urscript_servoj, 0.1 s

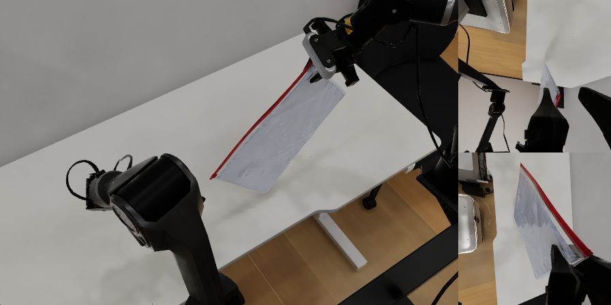R joints 35 77 -69 2 57 -56, 277 -107 390, 35 30 -89, 94 -7 34, 20. L joints 15 98 -44 -51 65 -51, 250 215 229, -1 -74 -67, 98 12 -14, 50. Camera -210 408 1064, 49 -31 -81, -54 -84 0
servoj([0.6180, 1.3409, -1.2110, 0.0391, 0.9974, -0.9701]) # right
rq_move(205) # right
servoj([0.2549, 1.7067, -0.7646, -0.8895, 1.1321, -0.8954]) # left
rq_move(128) # left

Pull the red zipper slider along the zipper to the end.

servoj([0.6209, 1.3413, -1.2038, 0.0397, 0.9981, -0.9697]) # right
rq_move(255) # right
servoj([0.2751, 1.7101, -0.7722, -0.8757, 1.1659, -0.8792]) # left
